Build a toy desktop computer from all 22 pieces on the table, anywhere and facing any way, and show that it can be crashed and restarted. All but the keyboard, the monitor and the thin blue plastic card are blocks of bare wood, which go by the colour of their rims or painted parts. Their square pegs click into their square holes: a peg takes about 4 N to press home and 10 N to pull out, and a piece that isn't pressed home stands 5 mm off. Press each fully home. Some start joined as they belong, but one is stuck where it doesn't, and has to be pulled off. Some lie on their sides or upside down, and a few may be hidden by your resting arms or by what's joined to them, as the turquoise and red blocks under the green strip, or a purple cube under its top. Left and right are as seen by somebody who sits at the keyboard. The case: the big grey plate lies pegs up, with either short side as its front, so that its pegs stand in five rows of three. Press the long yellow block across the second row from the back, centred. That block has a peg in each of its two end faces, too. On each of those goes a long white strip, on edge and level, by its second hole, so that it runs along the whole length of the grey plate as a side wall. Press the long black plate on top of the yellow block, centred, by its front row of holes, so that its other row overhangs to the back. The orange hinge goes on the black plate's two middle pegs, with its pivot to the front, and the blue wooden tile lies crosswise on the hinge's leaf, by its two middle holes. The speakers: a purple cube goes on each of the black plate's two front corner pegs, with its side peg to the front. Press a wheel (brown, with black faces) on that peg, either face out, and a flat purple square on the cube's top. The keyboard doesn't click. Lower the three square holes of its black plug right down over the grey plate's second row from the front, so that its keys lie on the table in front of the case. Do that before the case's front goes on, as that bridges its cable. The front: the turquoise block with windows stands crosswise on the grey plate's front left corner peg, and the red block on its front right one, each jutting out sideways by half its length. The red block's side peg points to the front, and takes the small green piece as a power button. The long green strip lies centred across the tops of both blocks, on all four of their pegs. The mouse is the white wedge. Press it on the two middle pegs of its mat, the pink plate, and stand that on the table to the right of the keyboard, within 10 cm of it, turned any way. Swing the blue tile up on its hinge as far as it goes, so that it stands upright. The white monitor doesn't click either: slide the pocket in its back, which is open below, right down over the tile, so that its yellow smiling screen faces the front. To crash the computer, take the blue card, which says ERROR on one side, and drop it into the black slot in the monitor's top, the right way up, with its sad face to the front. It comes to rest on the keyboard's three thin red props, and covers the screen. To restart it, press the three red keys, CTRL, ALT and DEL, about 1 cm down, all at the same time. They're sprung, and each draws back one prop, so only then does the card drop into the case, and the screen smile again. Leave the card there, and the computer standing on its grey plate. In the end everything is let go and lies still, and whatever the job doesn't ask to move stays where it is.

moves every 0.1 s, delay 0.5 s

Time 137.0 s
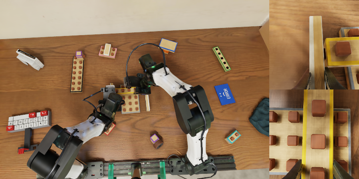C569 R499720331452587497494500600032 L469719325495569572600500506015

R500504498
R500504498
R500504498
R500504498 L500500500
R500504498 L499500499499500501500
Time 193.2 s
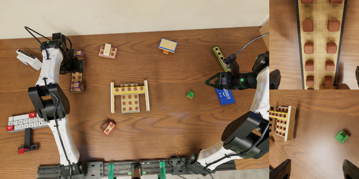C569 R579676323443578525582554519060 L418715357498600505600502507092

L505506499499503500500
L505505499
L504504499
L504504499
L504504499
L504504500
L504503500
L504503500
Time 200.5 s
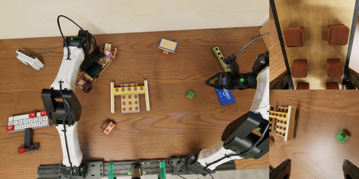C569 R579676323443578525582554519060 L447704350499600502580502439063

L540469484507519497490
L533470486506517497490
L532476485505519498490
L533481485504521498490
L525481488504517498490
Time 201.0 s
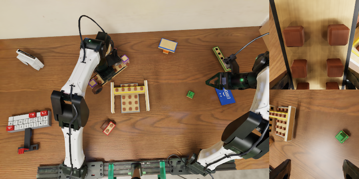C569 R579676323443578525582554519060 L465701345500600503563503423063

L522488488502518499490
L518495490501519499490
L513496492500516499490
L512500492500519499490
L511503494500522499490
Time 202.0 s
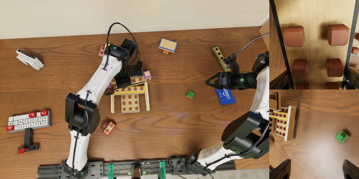C569 R579676323443578525582554519060 L485702337500600502522502403063

L504503498501504498490
L503502497500504498490
L504500498501503498490
L504498498501503498490
L504495498
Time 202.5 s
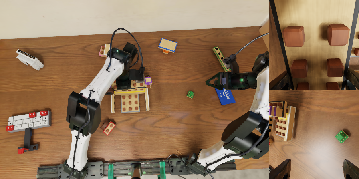C569 R579676323443578525582554519060 L486707336500600501509501400063

L504493499
L504493499
L504493499
L504493499
L504493499
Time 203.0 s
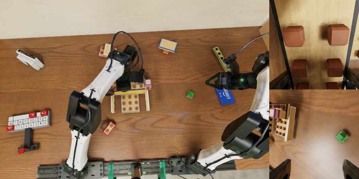C569 R579676323443578525582554519060 L486710336500600501506501400063

L504493499
L504493499
L503493499
L502493500
L501493501
L501493501
L501493501
L501493501
L501493501
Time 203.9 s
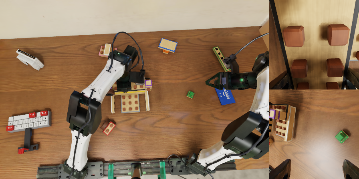C569 R579676323443578525582554519060 L487711335500600500505500400063

L501493501
L500493501
L500493501
L500493501
L500493501
L500493501
L500493501
L500493501
L500493501
L500494501
L500497501
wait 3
L499503500
L499506500499500501490
L499506499
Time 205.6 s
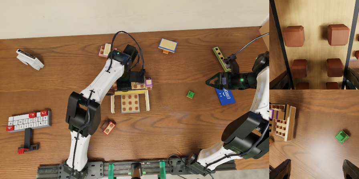C569 R579676323443578525582554519060 L487709335501600502505502400063

L499508499
L499511499497500502490
L499511498497500502490
L498513498497500502490
L499516498496500503490
L498516498496500503490
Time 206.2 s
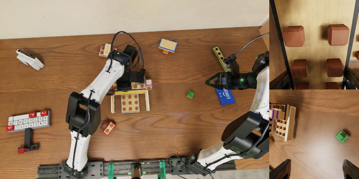C569 R579676323443578525582554519060 L487709335501600502505502400063

L498519498495500503490
L498522497495500503490
L498522497495500503490
L497525496494500504490
L497528496493500504490
L497527496493500504490
L497527496493500504490
L497527496494500504490
L500500500500500500490
L500500500
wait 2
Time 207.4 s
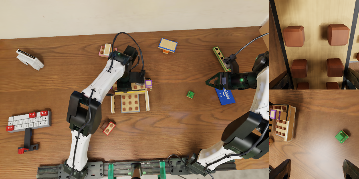C569 R579676323443578525582554519060 L487711335501600501505501400063

L499501501500500500490
L499501502501500501490
L499501502
L499501502
L499501502
L499501502
L499504502
L499507501499500501490
L498508500
L498510499
L498513498497500502490
L497513498497500503490
L497516498497500503490
L497519498496500503490
L497519497496500503490
L497522497495500504490
L496525496494500504490
L497525496495500504490
L497527496494500504490
L497528495494500504490
L497526495494500504490
L496528495493500504490
L500500500500500500490
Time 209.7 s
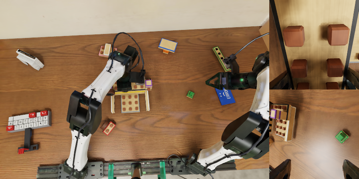C569 R579676323443578525582554519060 L487712336500600501505501400063

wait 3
L498506497497500503490
L496512494495500505490
L496513496496500505490
L495518495494500506490
L494522493492500508490
L493526493491500509490
L493529493492500508490
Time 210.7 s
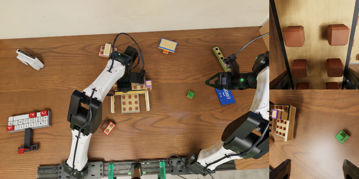C569 R579676323443578525582554519060 L487712336500600501504501400063

L492534491491500509490
L490539489490500510490
L489543487488500512490
L488547485488500512490
L488549485489500511490
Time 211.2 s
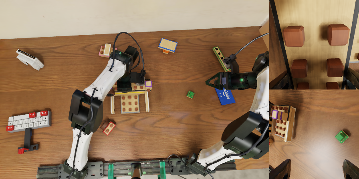C569 R579676323443578525582554519060 L487712335499600498504498400063

L487552485489500511490
L486555483488500512490
L486558482488500512490
L485560482488500512490
L485562481488500512490
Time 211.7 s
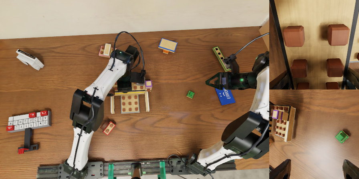C569 R579676323443578525582554519060 L487713335498600496505497400063

L485563482488500511490
L485566481488500512490
L485565481487500512490
L485567481487500512490
L484569481487500512490
L484571481487500512490
L500500500500500500490
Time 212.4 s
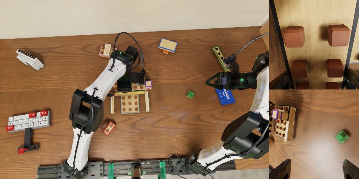C569 R579676323443578525582554519060 L487713335498600497505498400063

hold
L499505499
L499506499
L499506499
L499506499
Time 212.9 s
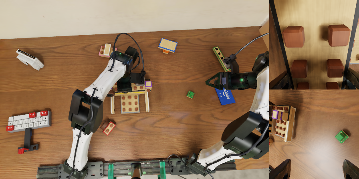C569 R579676323443578525582554519060 L487713335499600499505499400063

L499506499
L499506500
L499506500
L499506500
L499506500
L499506500
L499506500
L499506500
L499506500
L499506500
L499506500
L499506500
L499506500
L499505500
L499505500
L499505500
L499505500
L499505500
L499505500
L499505500
L499505500
L499505500
L499505500
L497509498498500504490
L496516495497500506490
L496519496498500506490
L494525493495500507490
L492530490493500509490
L491535489492500510490
L490540487490500511490
L488545486489500512490
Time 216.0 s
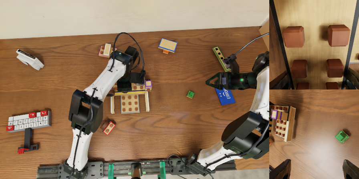C569 R579676323443578525582554519060 L487713335498600498505499400063

L487550484488500513490
L486553483488500513490
L486555482489500512490
L486556482489500511490
L486557483489500510490
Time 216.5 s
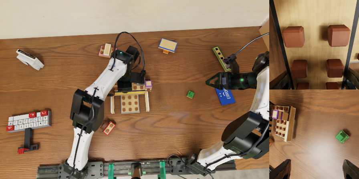C569 R579676323443578525582554519060 L487713335497600497505497400063

L486558482489500510490
L485560482489500510490
L485561482489500510490
L485562482488500510490
L485562481488500510490
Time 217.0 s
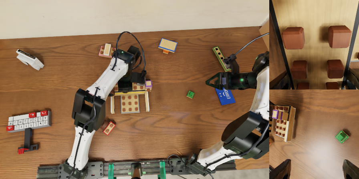C569 R579676323443578525582554519060 L487713335494600496505496400063

L485561482489500510490
L485561482489500510490
L485562482488500510490
L485562481488500510490
L500500500500500500490
